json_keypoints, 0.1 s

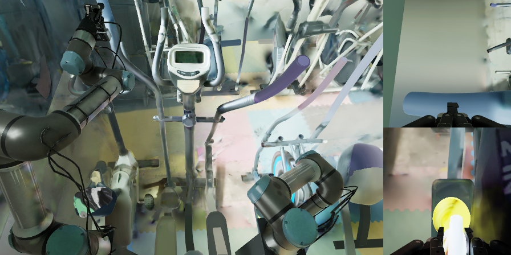R 251 -562 390, 0 -4 -100, -2 -100 4, 32. L 819 292 1556, 96 -22 16, 15 -4 -99, 1. Camera -132 -24 2043, 56 -2 -83, -6 -100 -1
{"right": {"points": [250.8, -557.5, 509.9, 251.9, -536.2, 389.0, 250.7, -588.6, 391.1]}, "left": {"points": [703.5, 318.0, 1537.4, 820.7, 291.6, 1546.2, 817.5, 292.4, 1566.6]}}

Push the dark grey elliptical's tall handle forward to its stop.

{"right": {"points": [250.9, -557.7, 509.8, 251.6, -552.6, 389.5, 251.1, -572.6, 390.3]}, "left": {"points": [707.4, 317.1, 1534.3, 824.5, 290.5, 1542.4, 821.5, 291.2, 1562.6]}}
